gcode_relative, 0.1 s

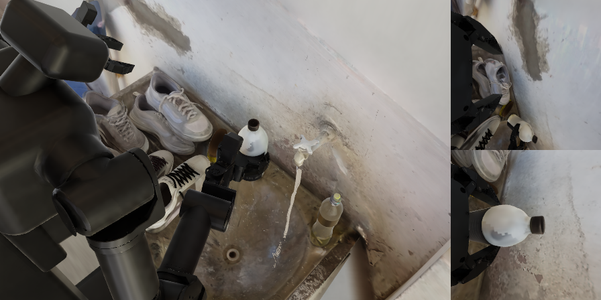R 495 -92 118, 89 24 -38, 26 -97 0, 103. L 371 330 268, 77 -23 -60, -28 -96 0, 103. Camera -73 -573 1137, 39 42 -82, 73 -68 0

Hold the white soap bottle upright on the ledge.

T1 G91 G1 X0.0 Y0.0 Z0.0 A-0.2 B-0.6 C0.1 S62.8
